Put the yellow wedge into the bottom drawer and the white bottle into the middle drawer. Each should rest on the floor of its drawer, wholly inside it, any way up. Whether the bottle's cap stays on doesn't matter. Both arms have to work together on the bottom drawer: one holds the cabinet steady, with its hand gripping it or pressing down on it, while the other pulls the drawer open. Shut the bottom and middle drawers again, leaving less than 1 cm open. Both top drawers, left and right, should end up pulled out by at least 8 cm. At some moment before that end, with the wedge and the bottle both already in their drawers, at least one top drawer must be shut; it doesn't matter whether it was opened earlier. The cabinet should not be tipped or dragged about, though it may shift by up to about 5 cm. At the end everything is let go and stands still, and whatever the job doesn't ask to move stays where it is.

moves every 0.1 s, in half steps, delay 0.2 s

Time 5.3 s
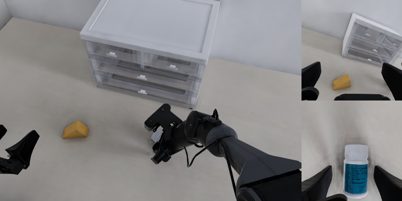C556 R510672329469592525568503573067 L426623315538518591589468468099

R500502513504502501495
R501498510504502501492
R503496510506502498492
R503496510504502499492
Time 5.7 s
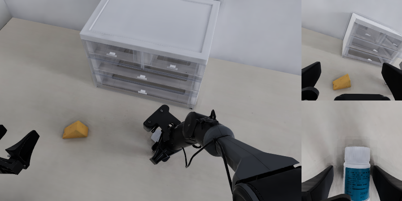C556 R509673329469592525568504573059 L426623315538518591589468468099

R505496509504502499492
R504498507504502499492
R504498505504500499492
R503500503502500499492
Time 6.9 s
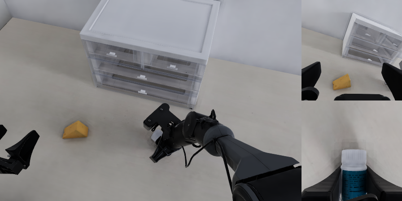C556 R509673331469591527569501573032 L426623315538518591589468468099

R501500498500500500495
R501502498498500501506
hold
hold
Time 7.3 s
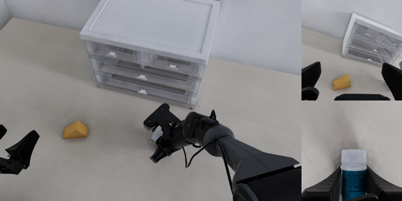C556 R510673331469591528568501573032 L426623315538518591589468468099

hold
R499478498 L506492505492502502495
R499454498 L509484508485504505495
R510426499500508500500 L524466526474508510492
R520406504504518501500 L537454541464510513492
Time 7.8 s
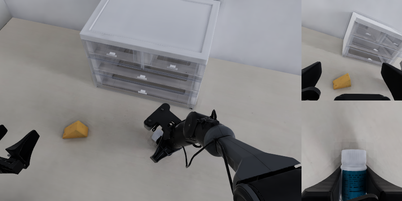C556 R510671330469591527569502573032 L426623316538522590590468469095

R525414507506526500500 L548460555463510515492
R528432509508530500500 L554470561467508516492
R525448507506530500500 L554482561472506517492
R528456502504530501500 L556492563476502518492
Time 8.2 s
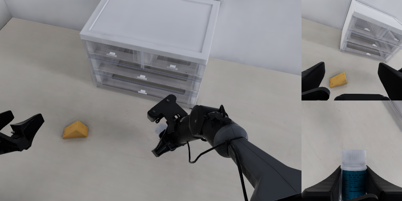C556 R513658330472591532577501564032 L433616324541542581590469470083

R530460502504530501500 L558500562480502518492
R532460501507532502500 L561504563482502518492
R523470501506524500500 L545504545487502512492
R524470503506522500500 L548510542489502512492
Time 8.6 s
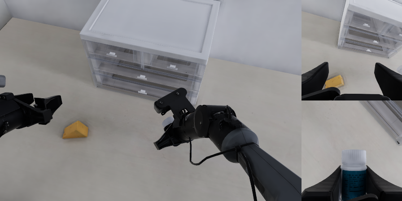C556 R518652330478590538587501549032 L443615336537557573593474473070

R525466507506524500500 L555520544489502514492
R529460506509528502500 L563520552490502515492
R523466506506524500500 L547516540493500512492
R524468503506524500500 L549520538495500512495
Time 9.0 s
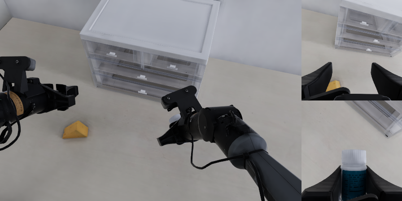C556 R521648329482589542592500538032 L451618342534564569594479473059

R526466503506526500500 L557526537495500512500
R530460502506528500500 L567534543493502512500
R523468499504520501500 L550526533497502509500
R523468499504522501500 L550528529497502511500
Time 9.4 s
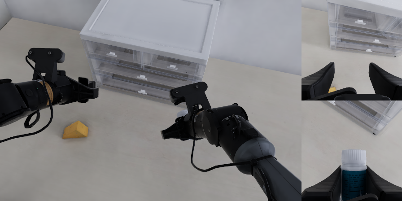C556 R526643330488588547597500525032 L460622349530568567595484473055

R525464501506524500500 L557534529499502511500
R530460502506530500500 L566542533500502513500
R522466504506522498500 L549532525498502509500
R522464504506522500500 L549534523498500509500
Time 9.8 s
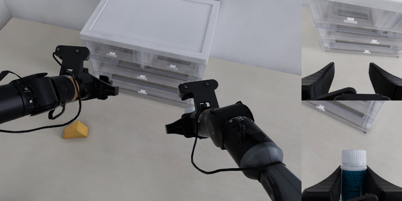C556 R530639329494587549599500511032 L469628354527571565595489472055

R521456506508524500500 L554540521501502510500
R523450506509526502500 L561548524501502512500
R519456507508522500500 L549538517501502510500
R511468507508512500500 L541534513500500508500
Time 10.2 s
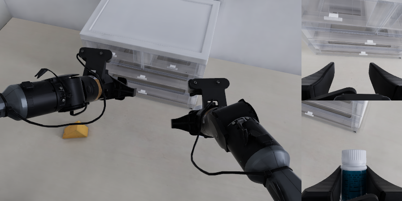C556 R534636328501587550600500497032 L478635357525573564595493471055

R502478508506504498500 L536530510502500506500
R498480509 L532528509502500506500
R498482507 L528524509502502506500
R497482509 L523518508502502506500
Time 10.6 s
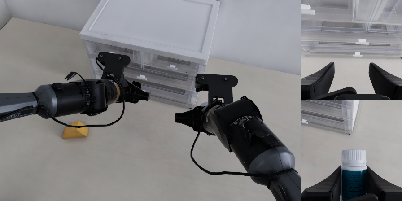C556 R535634328504586551600500492032 L485641359524574563595495470055

R497482509 L518514505
R498486507 L516512504
R499492502 L516512504504500505500
R500496500 L516512504
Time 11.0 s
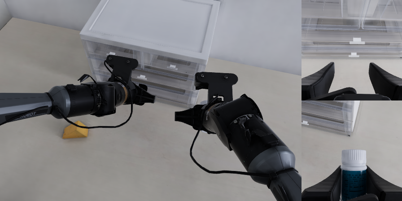C556 R535632329504585552600500492032 L488644360523574563595497469055

L516512504
L512508505
L507502504
L504500501
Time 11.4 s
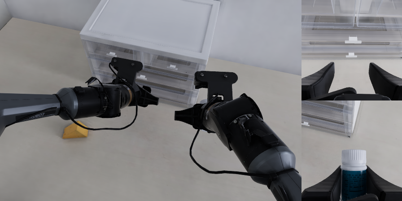C556 R535632329504585552600500493032 L490646361523574564595498468055

L502498501
hold
L507500517501500504495
L510502528501500502495
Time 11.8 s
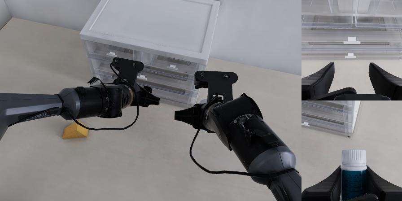C556 R535632329504585552600500492032 L490646361522574564595498469055

L510504535
L505506532
L502506529
L501504518
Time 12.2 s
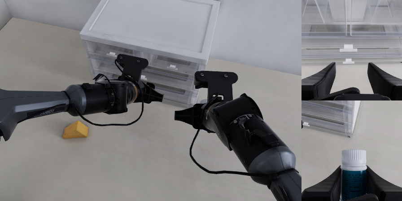C556 R535632329504585552600500492032 L493647365522573564595500468051

L501502516
L501502516
L502502520
L502502520
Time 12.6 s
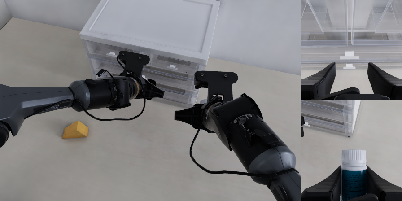C556 R535632329504585552600500492032 L493647368522573564595500468051

L500502515
L497502509498498501495
L495502506498498501495
L495502506500498500492
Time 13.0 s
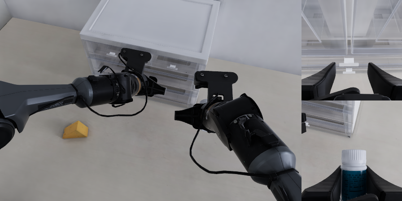C556 R535632329504585552600500492032 L494647370522574564595500468048

L495502506500498500492
L495502504500498500492
L495500504500498500492
L499500502500500500492
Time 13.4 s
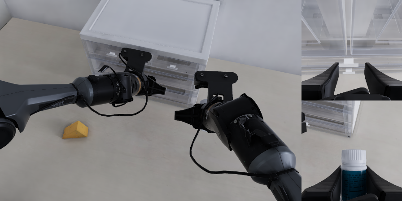C556 R535632329504585552600500492032 L494647370522574564595500468038

L501500502500500500492
L500500500500500500492
L502500499500500500492
L502500499500500500495
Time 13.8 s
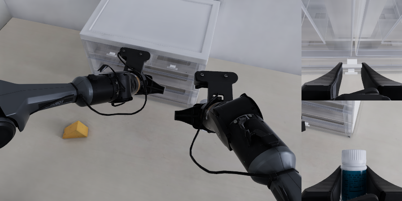C556 R535632329504585552600500492032 L493647370521574564595501469029

L502500499500500500495
L500498500500500500506
hold
hold
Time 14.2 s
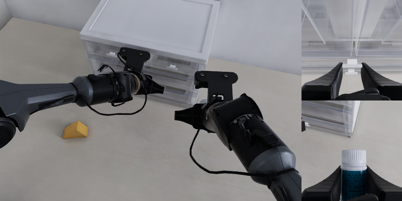C556 R535632329504585552600500492032 L493647370521574564595501469029

hold
L497500484
L493500469
L485502442
L478502419
L482502432
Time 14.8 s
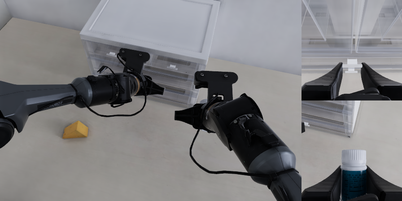C556 R535632329504585552600500492032 L492647368521574564595501469029

L483500428
L481500420
L484500432
R483500513 L483500428
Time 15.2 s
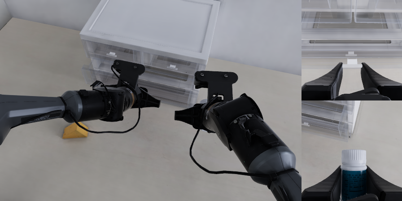C556 R535632329504585552600500492032 L489647357521574564595500469029

R464500527 L481502420
R468504526 L484500432
R458512535494500500500 L486500438
R450514542491502498500 L486500438
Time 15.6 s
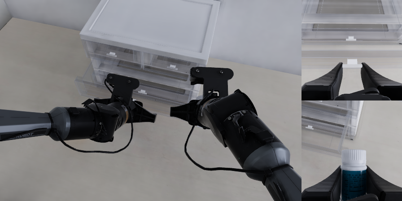C556 R530630332503584554600500493032 L486647345520574564595500469029

R438514552491502498500 L484500432
R454514536494502500500 L488500447
R454520536493500498500 L493500469
R450526542491502498500 L497500482
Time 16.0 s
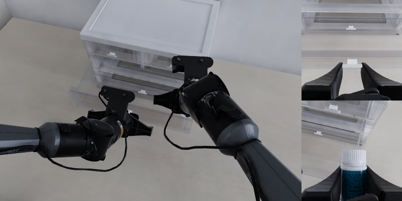C556 R521630339503585552600500493032 L484647338520574564595500470029

R440530549491502498500 L499500488
R455526532491500498500 L499500488
R473550521487500500500 L499500488
R484572515485500498500 L499500490
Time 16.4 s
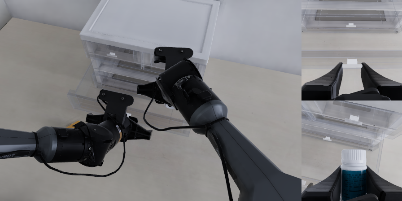C556 R512634347504587549600500493032 L484647337520574565595500470029

R484592517481502499500 L500500494
R489572512484502501500
R493560506490502501500
R497552503492500502500
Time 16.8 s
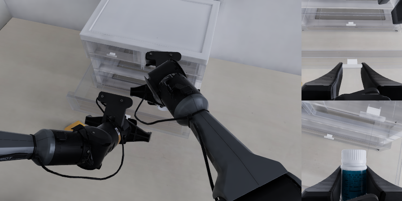C556 R510644349505590543600498493032 L483647336520574565595500470029

R499540502
R501532502
R502524499496500501523
R502520499498500501523
